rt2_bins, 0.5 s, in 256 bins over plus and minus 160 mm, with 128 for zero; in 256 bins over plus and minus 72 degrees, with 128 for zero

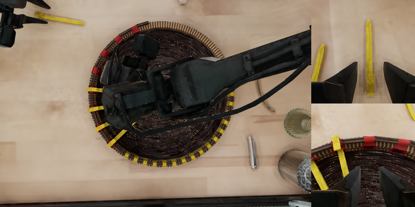R -72 73 61, 23 58 -79, 93 -36 1, 20. L 76 236 30, -13 -63 -77, -98 20 1, 29. Camera -127 -4 701, 0 -1 -100, -2 -100 1

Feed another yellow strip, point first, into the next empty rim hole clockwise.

0 128 128 128 128 128 128 187 128 129 116 128 128 129 255
